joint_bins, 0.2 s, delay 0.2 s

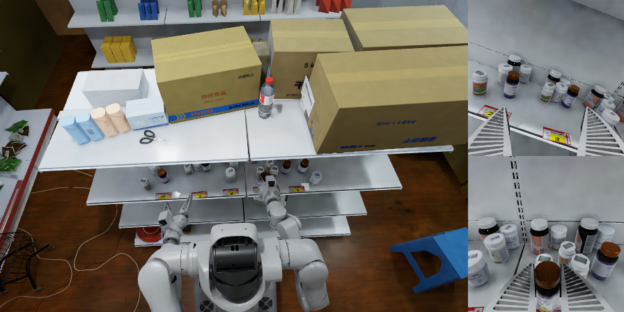R joints -79 -14 -6 -155 27 -61 -28, 478 -176 124, 87 3 -50, 4 -100 0, 40. L joints 125 -17 -8 -164 -16 23 -12, 341 259 168, 93 1 -37, 13 -94 31, 119. Camera -159 4 1304, 55 -2 -84, -5 -100 -1

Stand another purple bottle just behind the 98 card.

128 131 144 129 134 126 134 70 128 128 128 128 128 128 128 253
